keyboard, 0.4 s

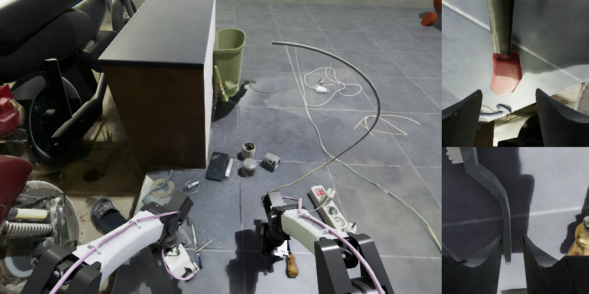R 182 807 248, 1 100 3, 98 0 -20, 22. L -167 764 298, -8 99 11, -79 0 -61, 57. Camera 821, 2 74 68, 100 -3 0

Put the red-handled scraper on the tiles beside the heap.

R> a2 r34 w13 i3 j1 L> a7 f30 s7 k2 j1
